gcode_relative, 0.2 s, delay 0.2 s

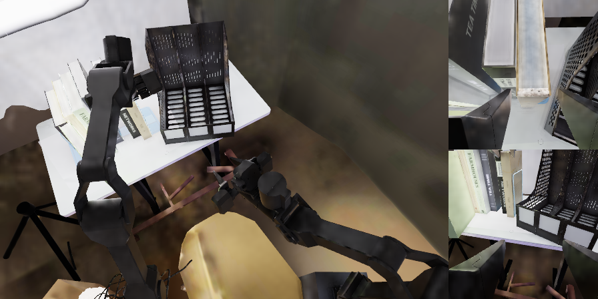R 307 65 163, 70 67 -25, 69 -72 -1, 57. L 499 342 227, 53 32 -78, 51 -86 0, 46. Camera 1 49 798, 49 3 -87, 1 -100 -2

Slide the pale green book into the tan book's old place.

T1 G91 G1 X0.0 Y0.0 Z0.0 A0.0 B0.0 C0.0 S56.1
T2 G91 G1 X-28.6 Y4.5 Z12.8 A0.0 B0.2 C1.8 S47.2
